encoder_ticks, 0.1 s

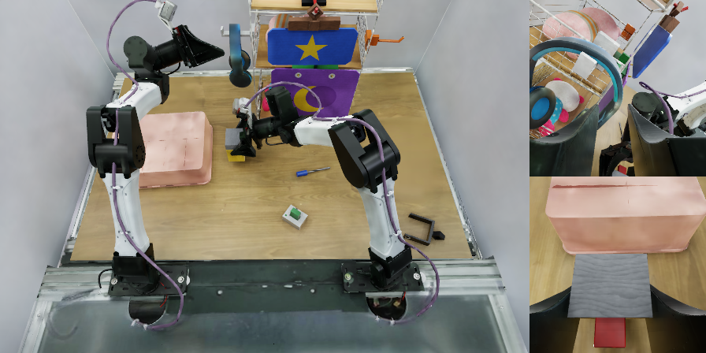R joints 32 125 80 13 -53 -27, 385 85 85, 1 95 -31, 100 0 1, 60. L joints -4 132 104 62 69 -69, 528 110 304, 25 -95 20, -81 -9 58, 31. Camera -167 -19 861, 49 2 -87, -1 -100 -2
2414,3476,2962,2200,1442,1737,60,2008,3553,3235,2756,2835,1268,31

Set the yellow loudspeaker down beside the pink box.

2414,3507,2949,2228,1446,1736,19,2008,3553,3235,2756,2835,1268,31
